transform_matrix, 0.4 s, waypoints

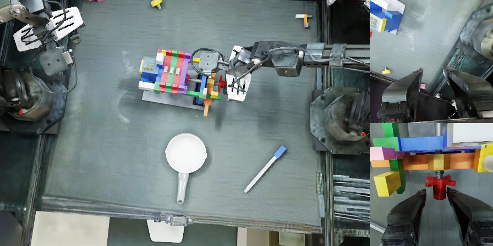R 64 -113 93, -3 23 -97, 99 -10 -5, 33. L 84 291 262, 5 -11 -99, -43 89 -12, 31. Camera -272 -11 1031, 23 1 -97, 7 -100 0
right matrix: 0.104 0.994 -0.025 0.064 0.968 -0.096 0.232 -0.113 0.228 -0.049 -0.972 0.093; gripper: 0.033
left matrix: -0.901 -0.432 0.047 0.084 -0.434 0.894 -0.108 0.291 0.005 -0.118 -0.993 0.262; gripper: 0.031

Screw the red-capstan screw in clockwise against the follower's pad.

right matrix: 0.095 0.995 0.009 0.070 0.968 -0.095 0.230 -0.113 0.230 -0.014 -0.973 0.094
left matrix: -0.900 -0.433 0.047 0.084 -0.435 0.894 -0.109 0.291 0.005 -0.118 -0.993 0.263
